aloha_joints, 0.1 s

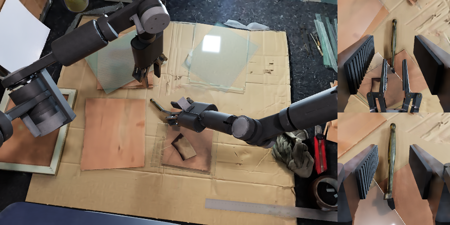R joints -8 81 126 93 -16 -29 -57, 501 13 65, 42 56 -71, 80 -60 0, 35. L joints -148 -105 146 -66 -42 109 -116, 546 77 162, 0 0 -100, 81 -59 0, 43. Camera 49 -49 975, 43 6 -90, 14 -99 0
[-2.591, -1.831, 2.548, -1.151, -0.733, 1.905, -2.026, 0.57, -0.135, 1.413, 2.202, 1.616, -0.282, -0.500, -0.998, 0.46]

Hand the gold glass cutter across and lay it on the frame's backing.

[-2.591, -1.831, 2.548, -1.151, -0.733, 1.905, -2.026, 0.60, -0.143, 1.413, 2.203, 1.610, -0.291, -0.502, -0.999, 0.45]
